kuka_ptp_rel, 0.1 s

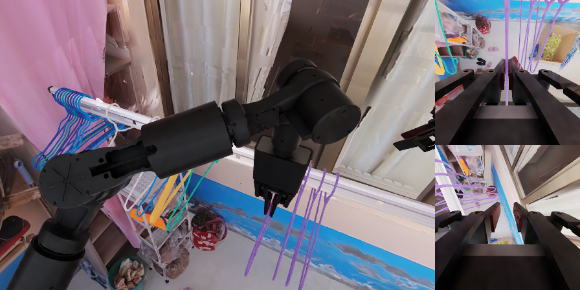R joints -63 0 153 -112 121 135 30, 385 -431 1666, 54 6 -84, 52 -81 28, 27. L joints -49 94 1 -44 -129 99 -49, 318 -88 1552, 8 -6 -100, -57 -82 0, 5. Camera -6 88 2086, 72 -11 -68, -15 -99 0

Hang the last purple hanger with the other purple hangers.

R: GRIP(27.9)
L: PTP_REL {A1 0.38, A2 1.00, A3 0.41, A4 1.86, A5 0.13, A6 0.09, A7 1.01}
L: GRIP(0.0)
